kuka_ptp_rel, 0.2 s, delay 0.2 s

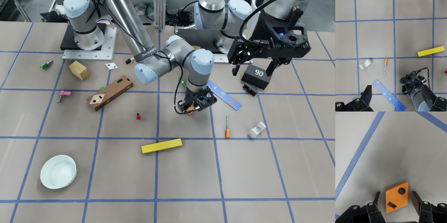R joints 130 -55 96 -132 -91 8, 408 142 8, 0 0 -100, 53 -85 0, 60. L joints -90 -92 -84 -89 91 2, 525 246 385, 8 2 -100, -1 -100 -2, 88. Camera 891 -2 803, -51 5 -86, 1 100 5

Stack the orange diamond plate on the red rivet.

R: PTP_REL {A1 -0.01, A2 -0.25, A3 0.09, A4 0.15, A5 0.00, A6 -0.02}
R: GRIP(59.6)
